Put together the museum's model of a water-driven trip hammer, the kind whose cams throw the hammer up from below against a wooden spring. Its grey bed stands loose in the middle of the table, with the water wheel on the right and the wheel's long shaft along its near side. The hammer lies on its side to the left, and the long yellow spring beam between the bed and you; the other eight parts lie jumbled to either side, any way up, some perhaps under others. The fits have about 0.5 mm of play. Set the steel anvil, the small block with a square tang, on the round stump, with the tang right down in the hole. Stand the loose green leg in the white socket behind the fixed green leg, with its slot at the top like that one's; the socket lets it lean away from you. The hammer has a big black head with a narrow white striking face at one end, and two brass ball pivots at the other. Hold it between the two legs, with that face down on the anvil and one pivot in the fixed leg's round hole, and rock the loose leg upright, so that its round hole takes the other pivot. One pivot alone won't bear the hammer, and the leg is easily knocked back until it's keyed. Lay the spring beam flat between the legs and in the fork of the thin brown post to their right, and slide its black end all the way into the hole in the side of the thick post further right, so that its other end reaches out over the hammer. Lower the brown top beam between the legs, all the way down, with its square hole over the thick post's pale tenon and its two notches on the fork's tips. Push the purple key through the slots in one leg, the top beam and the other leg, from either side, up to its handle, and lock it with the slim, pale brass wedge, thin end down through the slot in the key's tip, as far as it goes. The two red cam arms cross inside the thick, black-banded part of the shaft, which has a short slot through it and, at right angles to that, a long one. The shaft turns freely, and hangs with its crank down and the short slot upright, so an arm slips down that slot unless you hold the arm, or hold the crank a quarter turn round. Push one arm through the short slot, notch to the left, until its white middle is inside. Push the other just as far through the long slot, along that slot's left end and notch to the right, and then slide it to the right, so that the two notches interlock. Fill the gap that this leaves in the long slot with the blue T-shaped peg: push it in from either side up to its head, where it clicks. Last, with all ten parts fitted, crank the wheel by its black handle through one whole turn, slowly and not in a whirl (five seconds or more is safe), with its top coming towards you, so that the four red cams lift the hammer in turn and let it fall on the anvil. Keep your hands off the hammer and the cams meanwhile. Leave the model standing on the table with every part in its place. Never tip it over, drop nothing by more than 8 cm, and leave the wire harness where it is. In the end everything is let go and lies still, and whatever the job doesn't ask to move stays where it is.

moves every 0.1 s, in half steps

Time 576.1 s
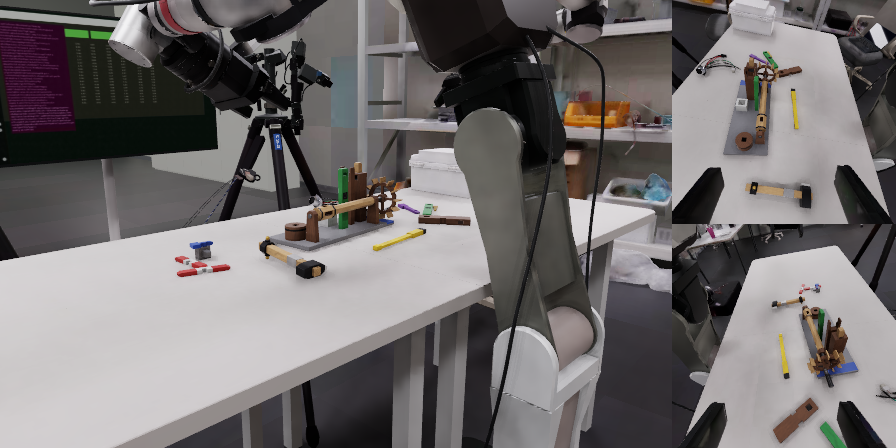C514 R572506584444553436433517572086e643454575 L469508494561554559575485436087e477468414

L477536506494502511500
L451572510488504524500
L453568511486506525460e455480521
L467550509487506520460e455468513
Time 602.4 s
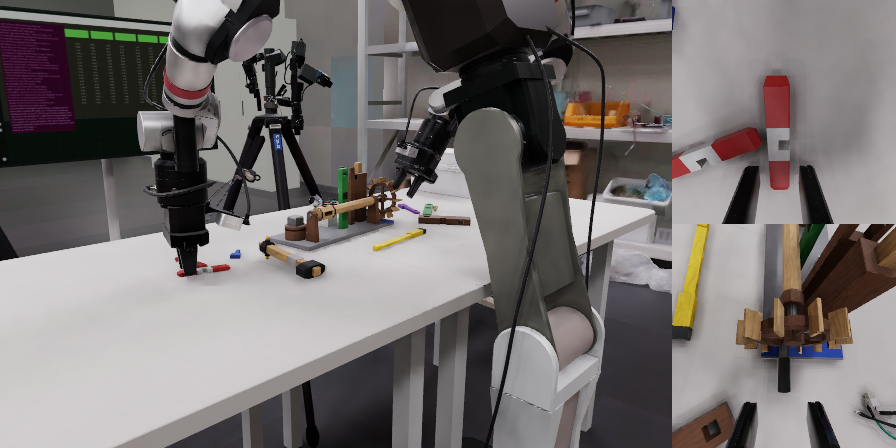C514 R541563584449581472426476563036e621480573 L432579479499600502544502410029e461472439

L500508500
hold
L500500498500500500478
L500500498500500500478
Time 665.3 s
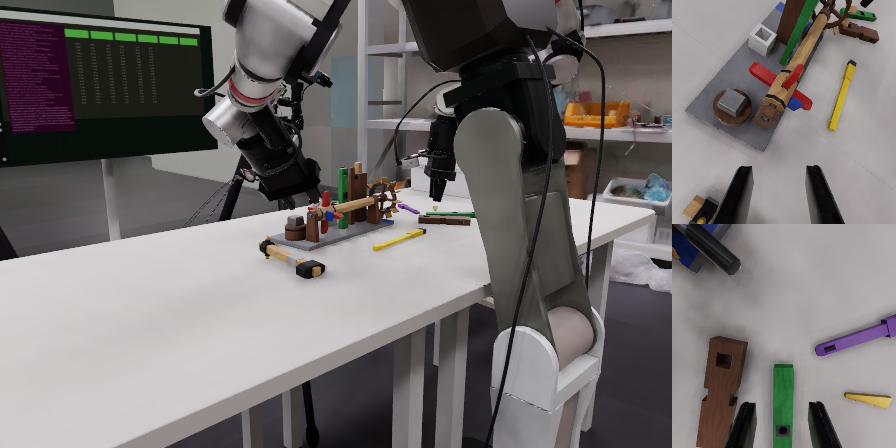C514 R566568594485599500500500600039e628478569 L484554509535576555594471480039e484479421

R549486500501500530500 L500502486468472501500
R561486499500500551500 L499506478456458501500
R584498495497502545500 L501506478452452505500
R559504503500506528500 L502502490474474504500
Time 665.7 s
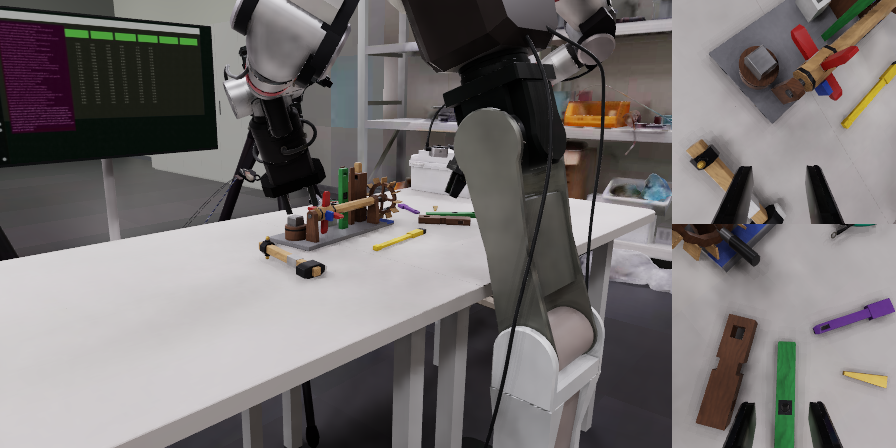C514 R576566593456590499498500600040e641469563 L484555505521590538595472516039e487481421

R547508503499504522500 L502502490476474504500
R541504504500502526500 L498504488482478503500
R551518504499504531500 L501500492479470507500
R543520501498506527500 L498502490483476507500e504508510
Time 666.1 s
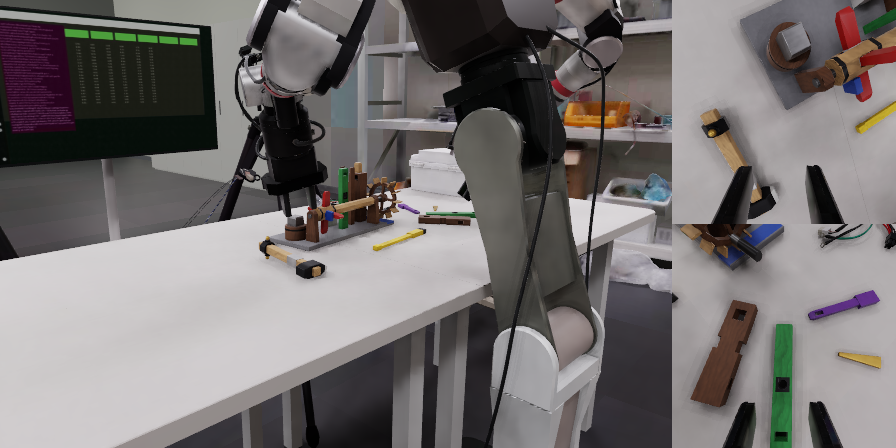C514 R584568594439579499498500600040e643472555 L483556502511596527590479539039e491484424

R547526501499506531500 L503502491481472507500e503512518
R535518501500504524500 L496504488483480507500
R513508504498506510500 L502504486481470511500
R497498505 L495508470473452518500
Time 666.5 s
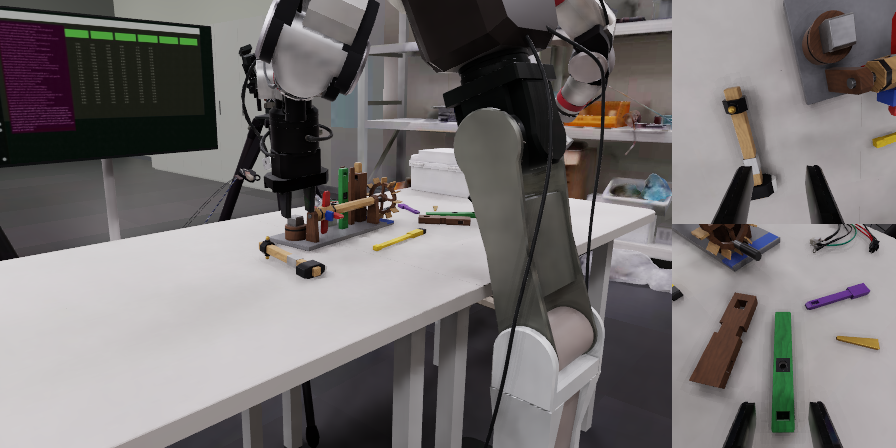C514 R589571594429571500501500600040e638479551 L482557498498599512579494561039e493486426

L499516441481466511500e506492485
L495524416493488505500e487458441
L494518434494498503500
L503506479
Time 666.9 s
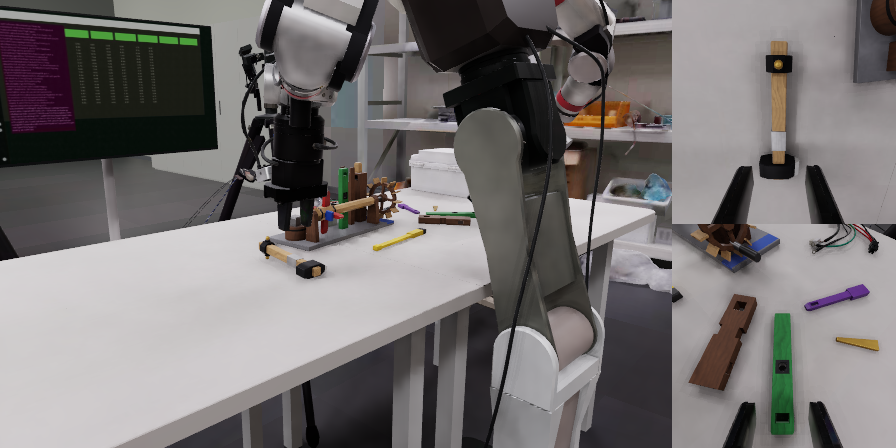C514 R589571594429571500501500600040e638479551 L481560486493600505572501569039e494483420

hold
hold
R502512500500500502494
R502522500500500502494
R498528502
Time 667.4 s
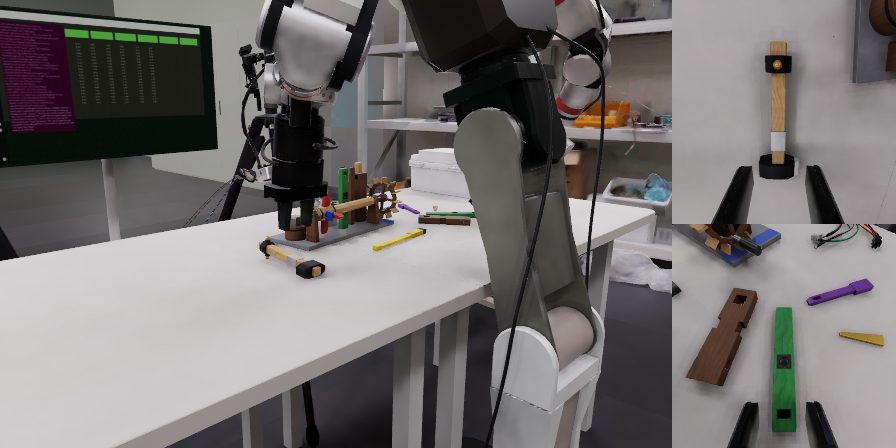C514 R590574594429570500500500600034e636481552 L481560486493600505572501569039e494483420

R496526503
R496522503
R494516501
R494508503
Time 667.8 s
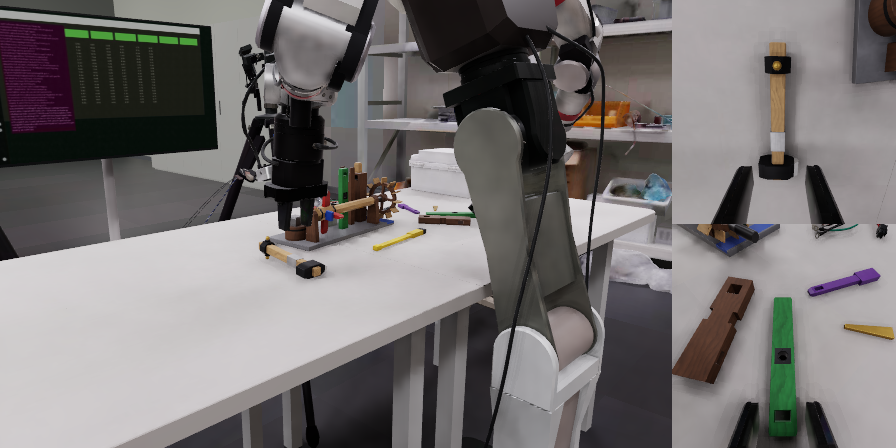C514 R590578594429570500500500600034e631483554 L481560486493600506572501569039e494483420

R496502501
R498500500500500502476
R498500500500500502476
R496500501500500500486
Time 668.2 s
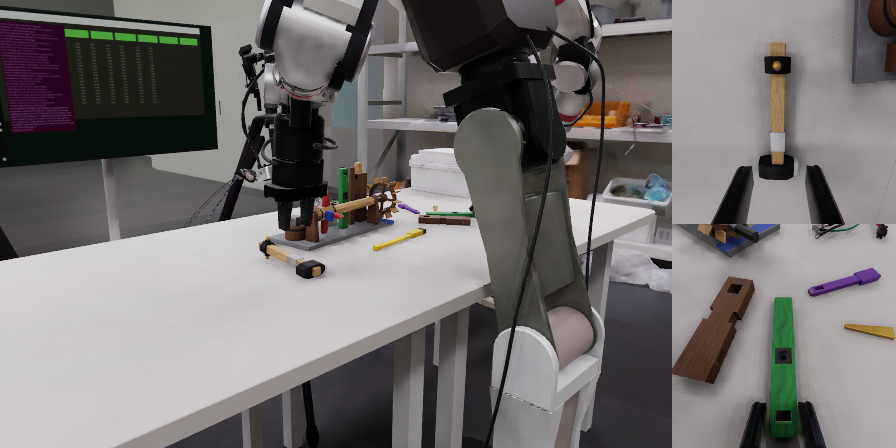C514 R590578594429570500501500600022e631484554 L481560486493600506572501569039e494483420

R496500501500500500489
R498500500500500500489
R502500500500500500489
R500488500
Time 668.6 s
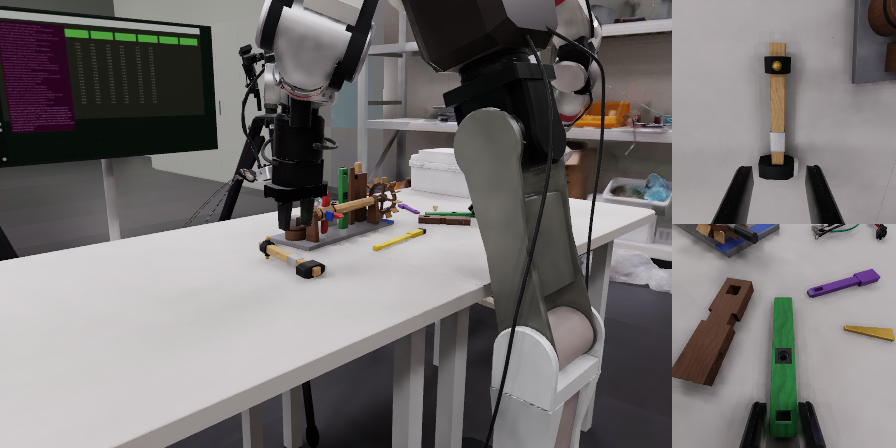C514 R589578594428570500501500600022e632483553 L481560486493600506572501569039e494483420

R500476500
R504452499
R504436499
R504458499
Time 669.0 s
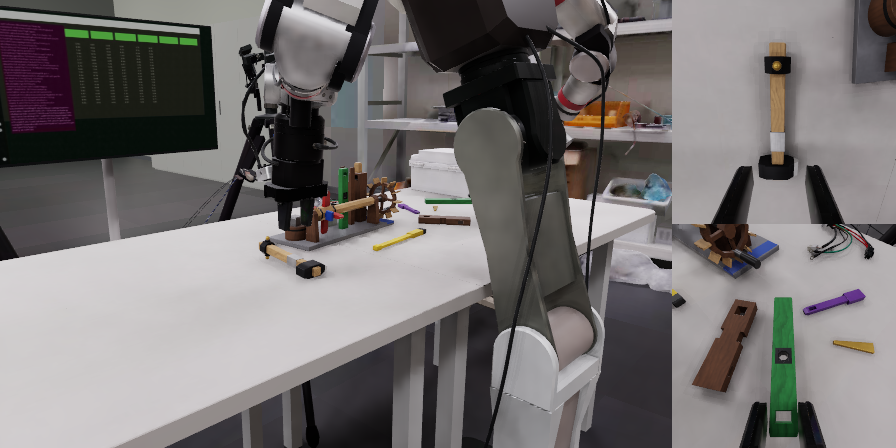C514 R589568594428570500501500600022e639478550 L481560486493600506572501569039e494483420

R504488499
hold
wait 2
R495454497
R487408496
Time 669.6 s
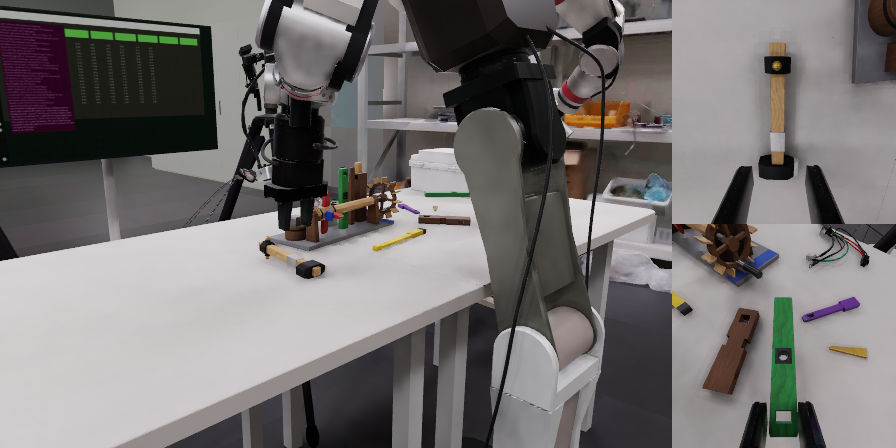C514 R588562594428570500501501600022e644473549 L481560486493600506572501569039e494483420

R472392492
R461396486
R445406482
R434412480
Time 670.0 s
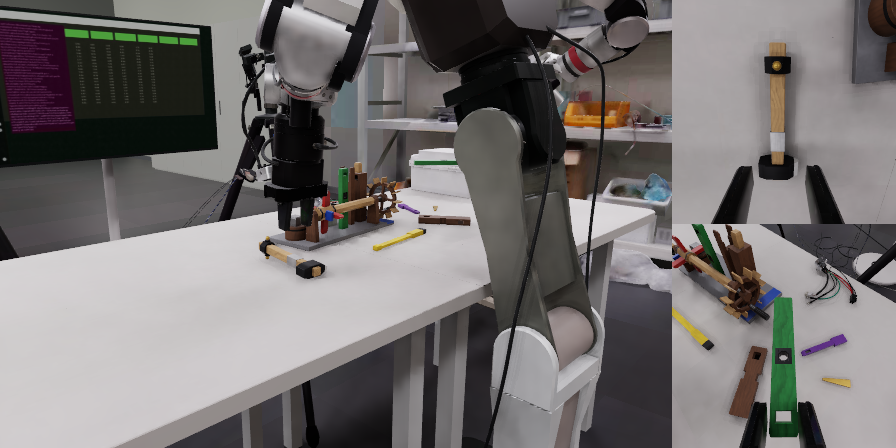C514 R579541592429570501502501600022e653459550 L481560486493600506572501569039e494483420

R421422476504496499490
R417432475506494499490e504432566
R408442470518482497490e487426599
R404450466531472493490
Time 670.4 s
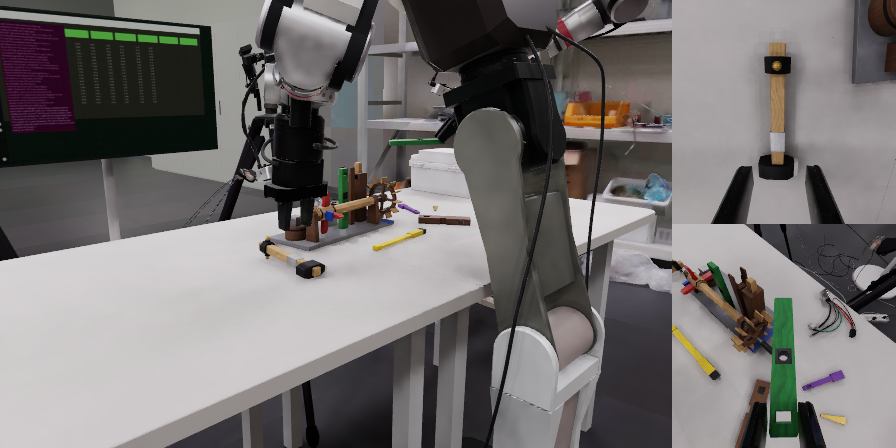C514 R562528587430572502495492600022e653448562 L481560486493600506572501569039e494483420

R395456466541460492490
R384458470551454488490e461596508
R375458475559450489490e440612517
R381462478557452491490
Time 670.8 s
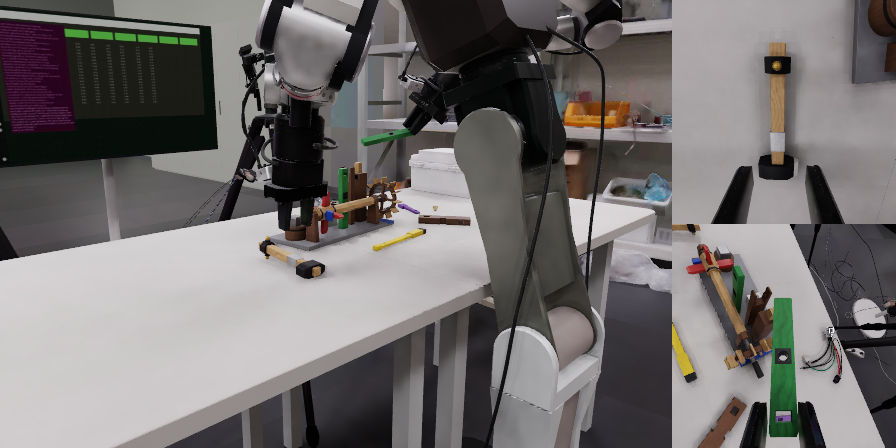C514 R542522581437577507462462584022e643461568 L481560486493600506572501569039e494483420

R397476476549452488490
R405482474546450487490
R407486476545450487490
R411490475544450485490
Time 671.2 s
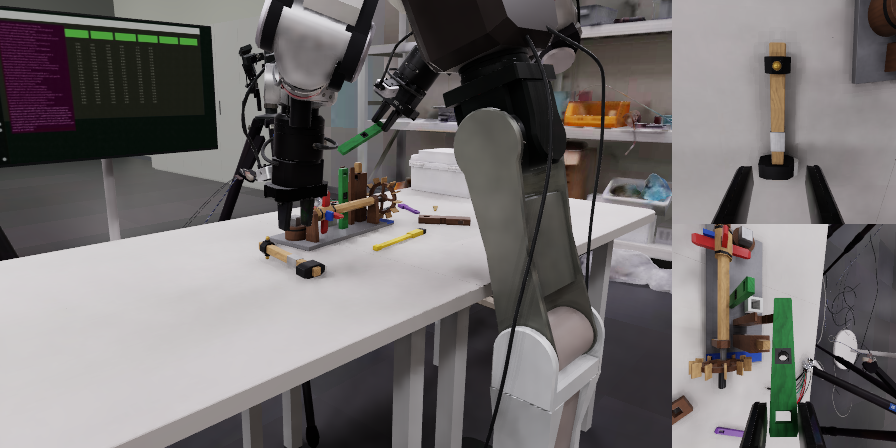C514 R524520577443581513432445549022e623473578 L481560486493600506572501569039e494483420

R418498478544450483490
R420500478542450481490
R424504480541450479490
R426506479541448479490
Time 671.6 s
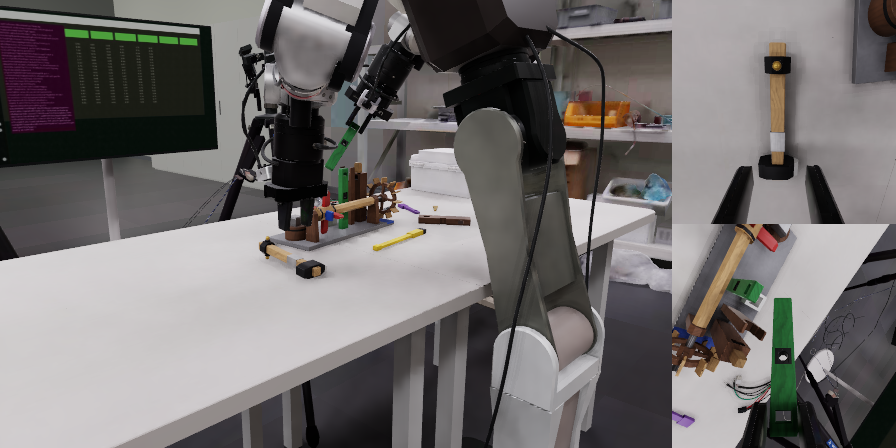C514 R508521573450584518414448503022e599476585 L481560486493600506572501569039e494483420

R430512481539448478490
R434514482539448476490e390466523
R439518483537448476490e394458521
R441522487537446476490
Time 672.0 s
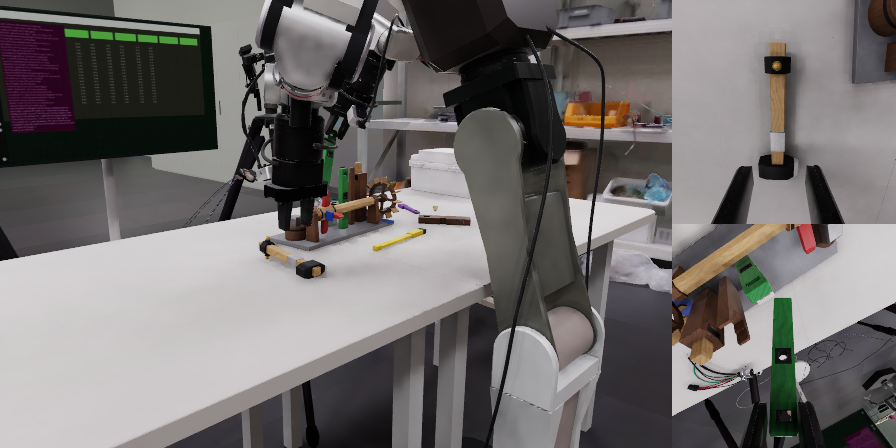C514 R496525570457587524415470457022e578471588 L481560486493600506572501569039e494483420

R449532488534446474490
R453538487534446472490
R470542492527458478490e436472490
R483542495518470485490e454476493
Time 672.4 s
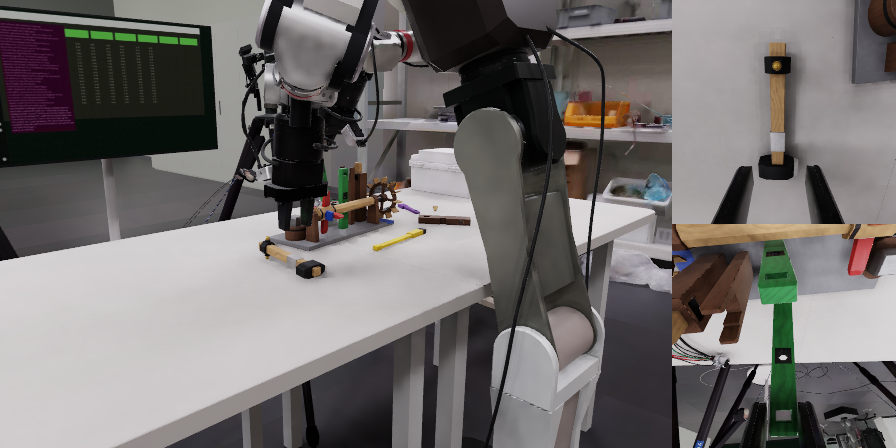C514 R489534568463588529432496427022e564467585 L481560486493600506572501569039e494483420

R496536499511484492490
R499528494504496497490
R501516496
R502506498
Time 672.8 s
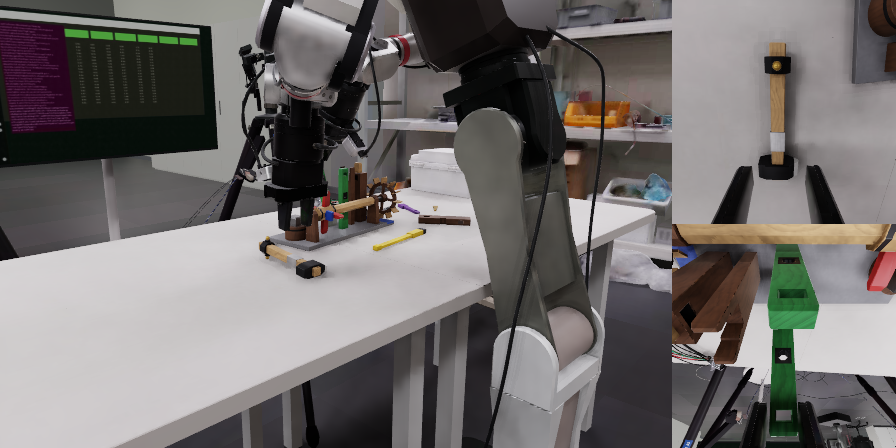C514 R488538567464588531435500424022e561467584 L481560486493600506572501569039e494483420

hold
hold
R497502496
R493504495
R493504495
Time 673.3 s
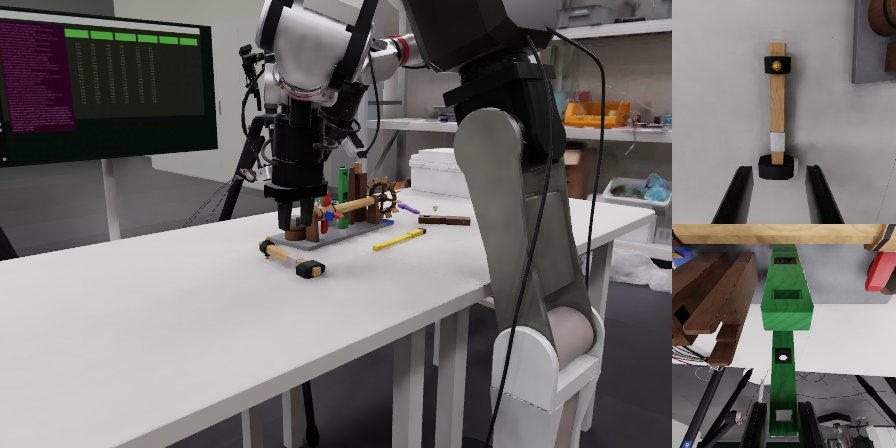C514 R488539567464588531435500424022e561467584 L481560486493600506572501569039e494483420

hold
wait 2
R500502500
R500504500
R502506500
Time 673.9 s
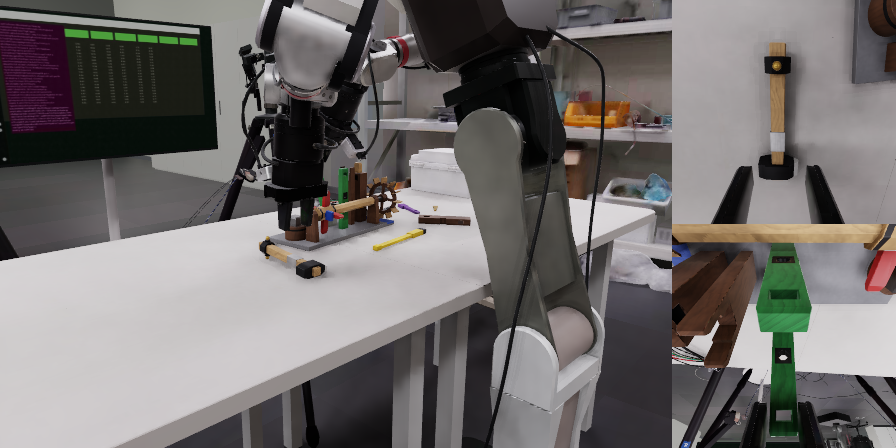C514 R487539567464588531435500424022e561467583 L481560486493600506572501569039e494483420

R502506498
R502506498e495488507
R502506498e493484507
R500502502
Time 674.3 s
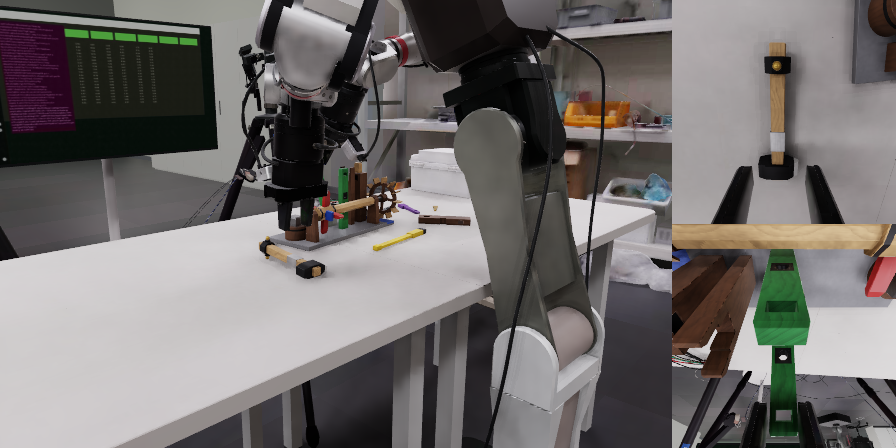C514 R488540566464588530435500424022e560466583 L481560486493600506572501569039e494483420

R500504502
R500504500
R500504500
R502506500e497490505
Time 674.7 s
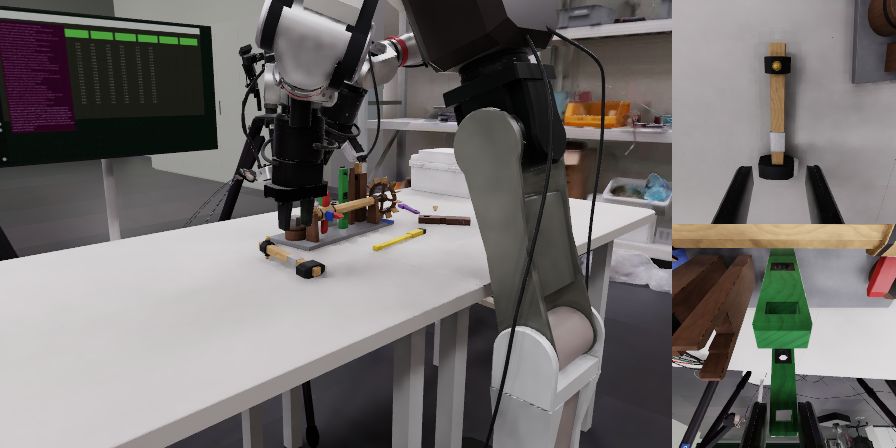C514 R488541566464588530435500424022e559466583 L481560486493600506572501569039e494483420

R502506500e495488505
R500504500
R500504502
R500504500
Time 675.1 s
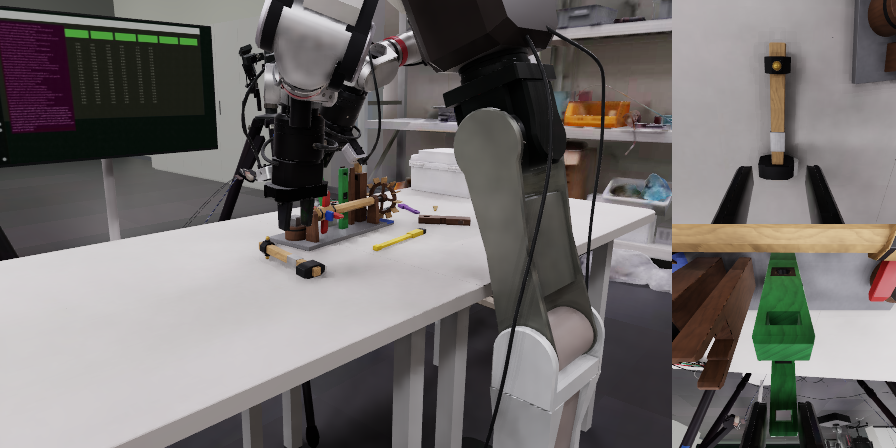C514 R488542566464588530435500424022e559465584 L481560486493600506572501569039e494483420

R500506500
R502508500
R502508500e496492503
R502506498e494490503
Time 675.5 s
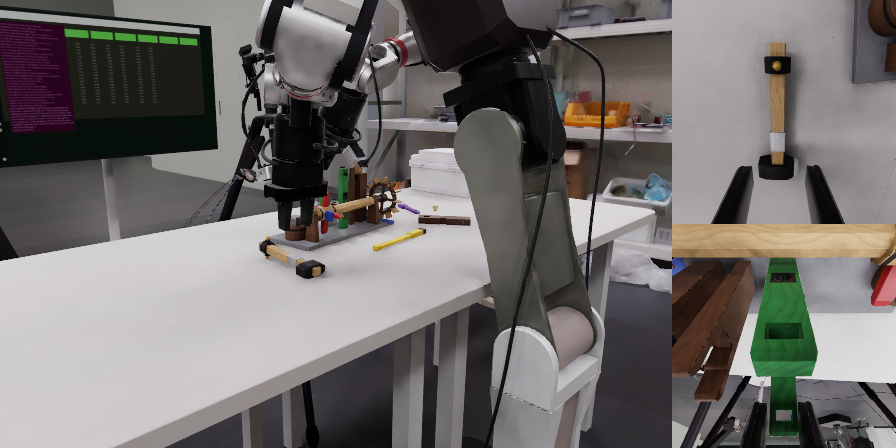C514 R488544566464588530435500424022e558465583 L481560486493600506572501569039e494483420

R500502500
R500504500
R500506500
R502506500
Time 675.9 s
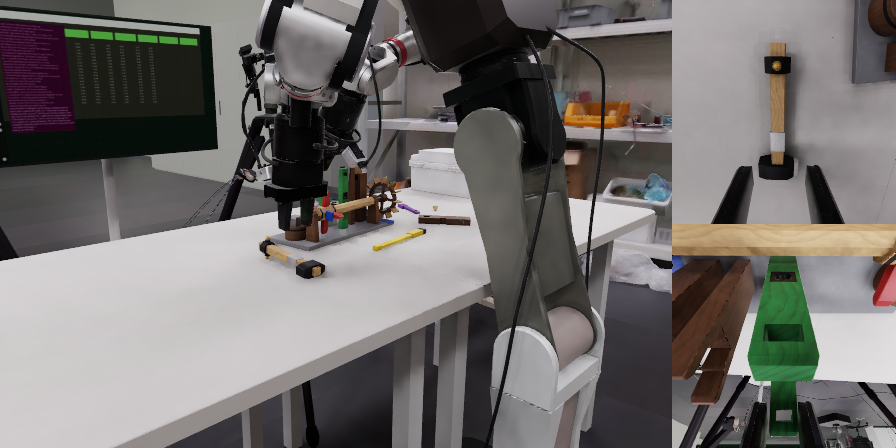C514 R488544566464588531435500424022e558465583 L481560486493600506572501569039e494483420

R502504498
R502506498
R502506500
R502508500e496492503
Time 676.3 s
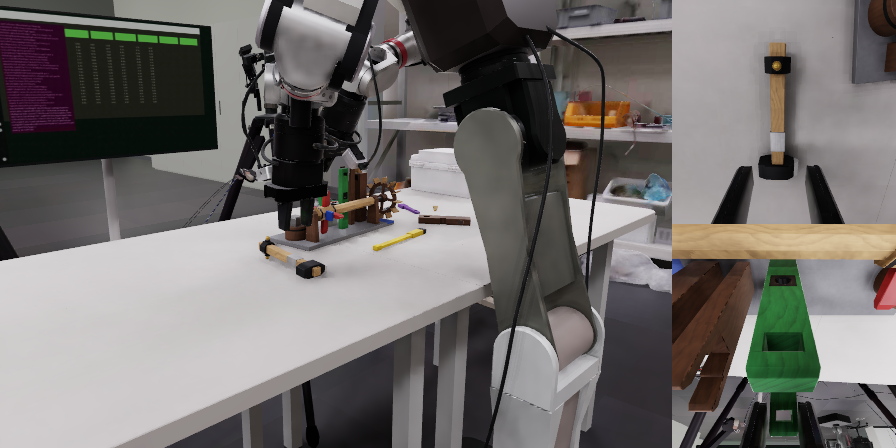C514 R489545566464588530435500424022e558465583 L481560486493600506572501569039e494483420

R502506500e496492503
R500504500
R500504500
R502506500
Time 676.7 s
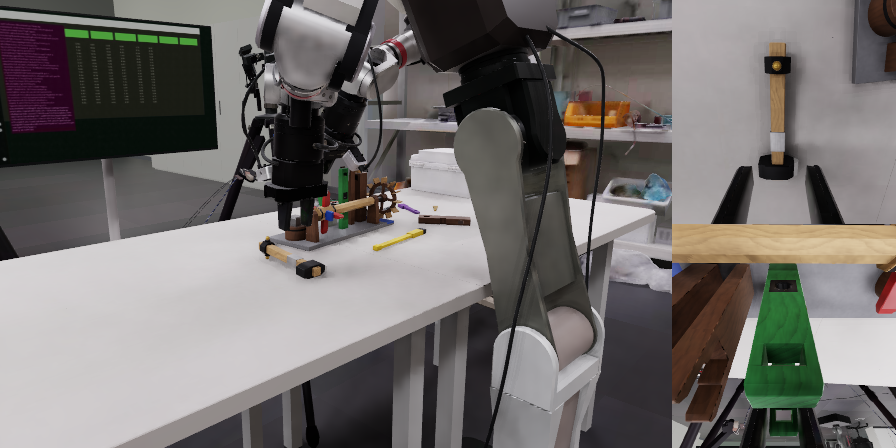C514 R489546566464588530435500424022e557464583 L481560486493600506572501569039e494483421

R502504500
hold
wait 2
R495502505495500495490 L500518500
R489504510490500489490 L500536500
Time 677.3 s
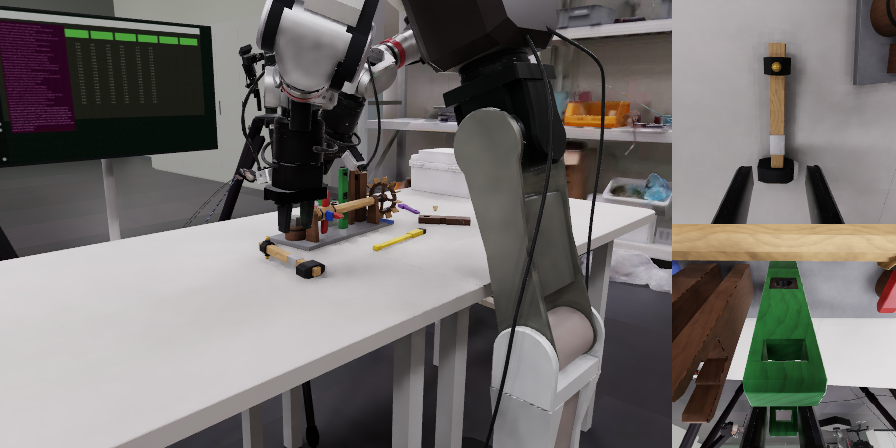C514 R488547566466590528435500424022e557464583 L481562486493600506572501569039e494483421

R491502507493500493514 L500546498
R498500502498500498513 L500546500e486504512
R500500500500500500509 L500526500e483500509
L498508498
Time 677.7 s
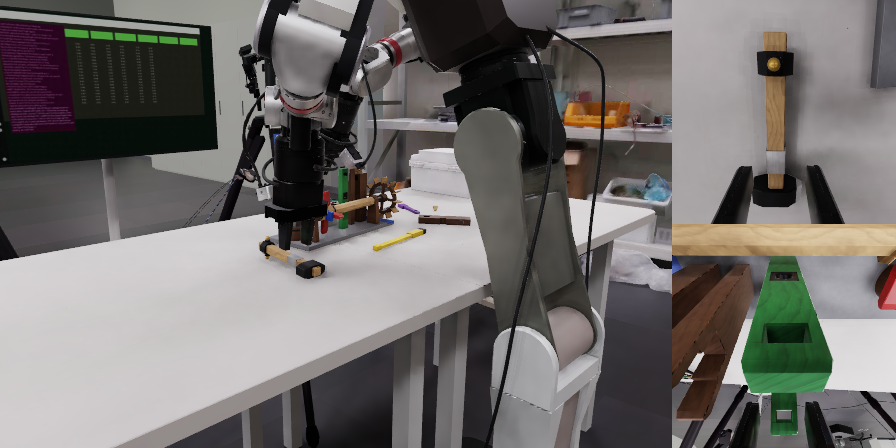C514 R487547567468591527435499424033e556463583 L481569486493600506572501569039e493484423

R502474498
R503448495
R501432494
R504434489
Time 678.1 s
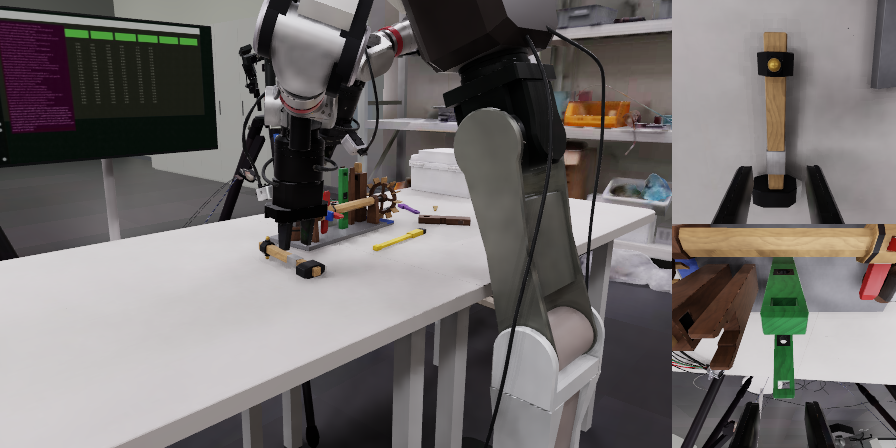C514 R489538566469591527435500424033e556459586 L481569486493600506572501569039e492484423

R514444461496504503509 Le478492499
R523452438492508503509 Le474490500
R519468442475522506505e499482508
R512478460461536508500e515484518
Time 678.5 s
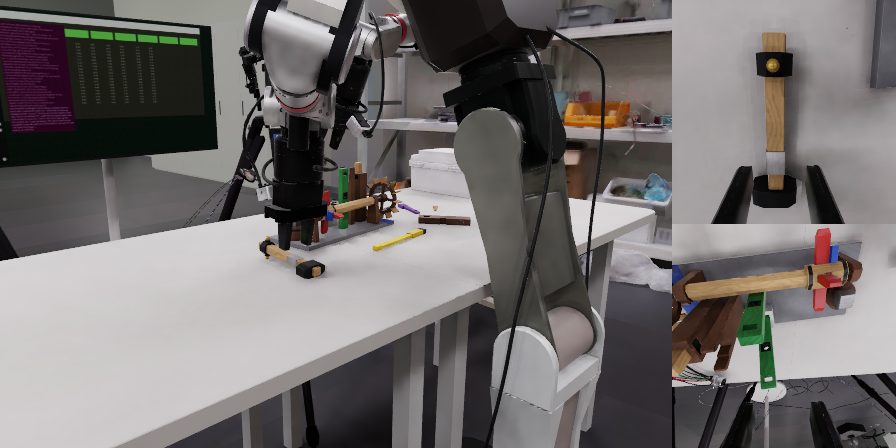C514 R493530555469593519425488434041e557457587 L481569486493600506572501569039e490483423

R509482478459544506500
R508486474454544503500
R509488478456546501500
R507488481455546499500 Le484494500
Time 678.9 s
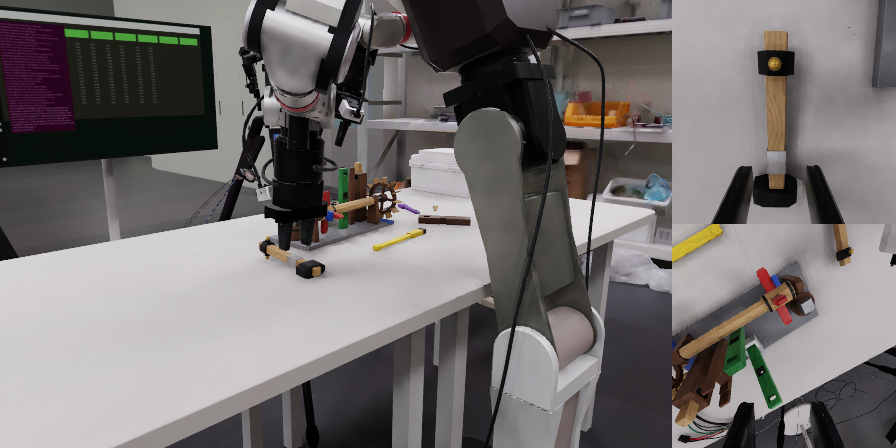C514 R494527550470595498409471469041e563458590 L481569486493600506572501569039e489483423

R507488479455544497500e530506511 Le484494500
R507488481456546493500e530506510
R507488483458546490500
R507488481456546489500
